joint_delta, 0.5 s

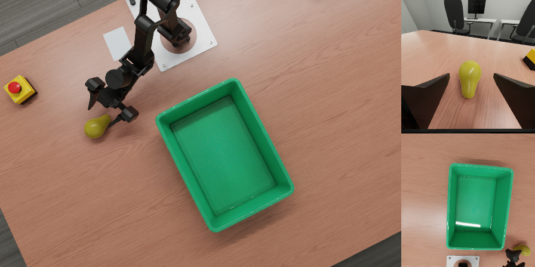R joints -67 91 19 48 1 0, 146 -347 73, 35 -84 -41, -92 -39 1, 85. Camera 427 -119 1401, -6 3 -100, 45 90 0

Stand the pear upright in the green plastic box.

R503689596593496502494
